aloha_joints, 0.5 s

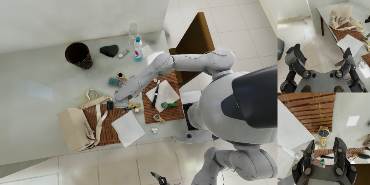R joints -1 -75 3 -48 -5 38 83, 546 -141 63, 0 0 -100, -5 -100 0, 60. L joints 83 -84 -122 -128 51 -32 -63, 456 339 248, 93 -26 -27, -27 -96 -1, 121. Camera 459 14 1021, -2 -24 -97, -99 13 -1
[1.448, -1.471, -2.132, -2.229, 0.893, -0.567, -1.106, 1.00, -0.021, -1.315, 0.055, -0.835, -0.092, 0.656, 1.446, 0.50]

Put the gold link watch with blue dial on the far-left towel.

[1.448, -1.471, -2.132, -2.229, 0.893, -0.567, -1.106, 1.00, -0.081, -1.378, 0.015, -0.712, -0.025, 0.607, 1.346, 0.47]
